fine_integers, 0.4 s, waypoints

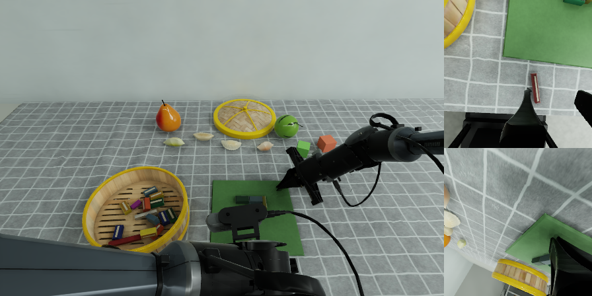R 381 -130 19, 10 60 -79, -89 -30 -34, 0. L 167 -20 55, 33 -5 -94, 9 -99 8, 59. Camera 4 27 507, 73 -1 -68, -1 -100 0
38132,-13030,1929,-21194,13641,3424,0,16701,-2002,5469,30277,1559,5112,5919

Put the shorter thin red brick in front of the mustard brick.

38109,-13039,1932,-21200,13641,3427,0,16660,-1429,5408,31044,3822,5421,5961
